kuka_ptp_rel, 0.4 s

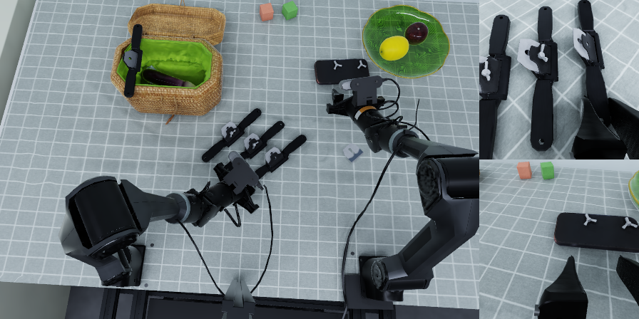R joints 4 112 -48 -16 -24 9, 461 -229 49, 80 17 -58, 21 -98 0, 52. L joints -58 101 -27 -21 -25 11, 214 11 14, 47 -51 -72, -74 -68 0, 24. Camera -4 32 878, 30 1 -95, 5 -100 0

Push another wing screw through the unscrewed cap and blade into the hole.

R: PTP_REL {A1 -3.39, A2 5.15, A3 -6.52, A4 0.04, A5 -1.90, A6 -0.49}
R: GRIP(51.7)
L: GRIP(0.4)
